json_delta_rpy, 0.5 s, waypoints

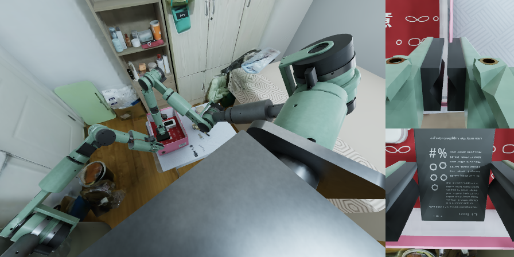R 578 -163 117, 0 0 -100, -97 23 0, 46. L 483 -102 103, -15 -55 -82, -97 25 0, 3. Base. Head -38 55. Camera 95 -40 787, 45 -34 -82, -61 -79 0

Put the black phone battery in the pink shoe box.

{"right": {"position": {"x": -2.3, "y": 4.3, "z": -19.2}, "grip": 0.54}, "left": {"position": {"x": 0.5, "y": -0.1, "z": 0.0}, "rotation": {"roll": -0.6, "pitch": 0.2, "yaw": 0.4}, "grip": 0.00}, "base": {"forward": -0.1, "left": -0.1, "turn_left": 0.0}, "head": {"pan": 0.1, "tilt": -0.1}}
